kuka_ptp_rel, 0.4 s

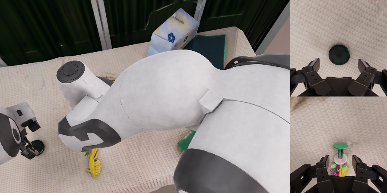R joints 36 24 4 -122 -3 146 18, 442 116 67, 0 0 -100, -38 -93 0, 47. L joints -2 8 15 -151 -5 159 37, 416 352 61, 0 0 -100, -90 -44 -1, 80. Camera 108 12 851, 45 -10 -89, -22 -98 0

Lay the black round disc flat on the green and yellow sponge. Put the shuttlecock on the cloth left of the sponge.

R: PTP_REL {A1 0.08, A2 0.99, A3 -0.22, A4 -0.28, A5 -0.74, A6 1.64, A7 -0.17}
R: GRIP(47.6)
L: PTP_REL {A1 0.16, A2 2.02, A3 -0.44, A4 0.19, A5 -1.82, A6 1.64, A7 1.40}
L: GRIP(80.0)
